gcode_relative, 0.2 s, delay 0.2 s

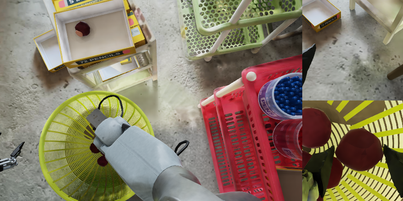R 425 -38 313, 1 18 -98, 72 -68 -12, 52. L 409 307 407, 76 -27 -59, -30 -95 5, 92. Camera 441 -205 1160, 14 3 -99, 1 -100 -3

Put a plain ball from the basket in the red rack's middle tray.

T1 G91 G1 X-0.4 Y-0.1 Z0.0 A0.0 B0.3 C0.0 S39.7
